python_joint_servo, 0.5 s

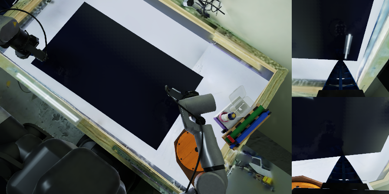R joints -97 -53 88 -77 90 -67 43, 526 -168 13, 26 1 -97, 96 11 26, 0. L joints 41 119 9 -75 -49 -60 20, 260 606 12, 0 1 -100, -99 -12 0, 0. Camera 249 -66 927, 18 9 -98, 60 -80 4
right.servo_j([-1.698, -0.934, 1.531, -1.352, 1.576, -1.170, 0.751])
right.gripper.move(0.000)
left.servo_j([0.722, 2.078, 0.157, -1.310, -0.855, -1.048, 0.357])
left.gripper.move(0.000)

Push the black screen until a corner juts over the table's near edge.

right.servo_j([-1.693, -0.867, 1.511, -1.245, 1.545, -1.165, 0.655])
left.servo_j([0.197, 2.005, -0.299, -1.400, -0.961, -1.077, 0.258])
